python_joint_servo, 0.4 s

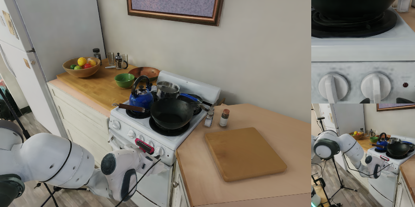R joints -37 42 9 -108 -50 206 68, 719 -233 -17, 79 -1 -62, -2 -100 0, 39. Camera 259 -579 688, 66 50 -56, 60 -80 0
arm.servo_j([-0.652, 0.729, 0.156, -1.884, -0.869, 3.588, 1.185])
arm.gripper.move(0.039)

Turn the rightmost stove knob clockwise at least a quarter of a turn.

arm.servo_j([-0.634, 0.772, 0.159, -1.818, -0.870, 3.563, 1.143])
arm.gripper.move(0.040)
